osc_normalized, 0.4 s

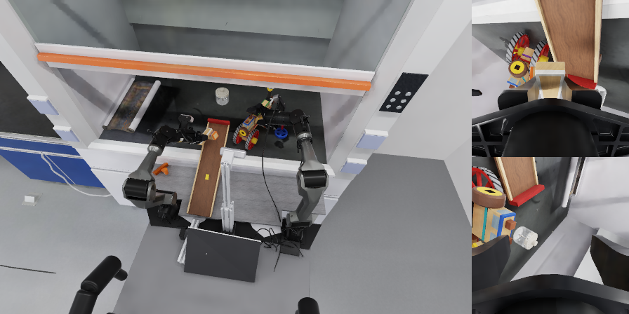R 361 -46 269, 38 81 -45, -11 53 84, 85. L 278 183 172, 57 -53 -62, 36 85 -40, 31. Camera -461 -101 1108, 57 10 -82, 17 -98 1

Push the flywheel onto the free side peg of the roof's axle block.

[0.118, -0.201, -0.105, -0.267, -0.106, -0.052, -0.99, 0.000, 0.000, 0.000, 0.000, 0.000, 0.000, 0.63]
